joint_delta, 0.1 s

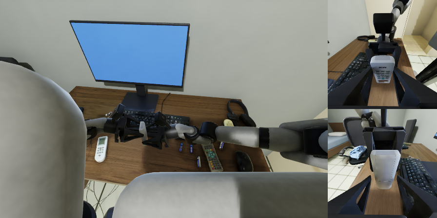R joints -34 36 -75 -101 29 -9 -23, 370 139 124, 1 96 -26, 100 -1 1, 65. L joints -52 67 -91 -85 55 -49 -56, 371 153 160, 0 -97 -26, -100 0 0, 44. Torso joints 608. Base. Camera 63 61 597, 70 1 -72, 0 -100 -1

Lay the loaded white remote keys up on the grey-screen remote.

R496533500482508481482503 L501507506509514495474490 B500500500
